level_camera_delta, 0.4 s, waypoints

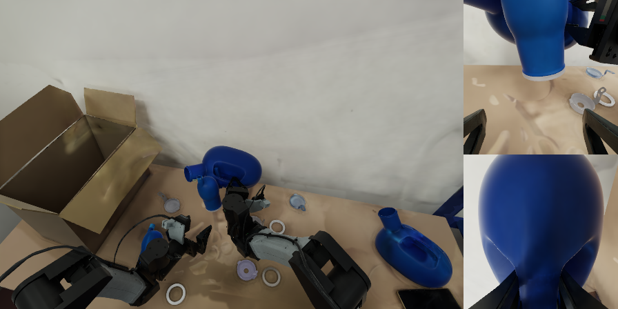R 6 674 503, -4 16 99, -17 97 -17, 30. L -115 740 387, 51 16 85, 86 -17 -49, 87. Camera 864, 0 73 69, 100 0 0

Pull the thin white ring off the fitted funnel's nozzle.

R500500500500500500470 L505483504504501495501
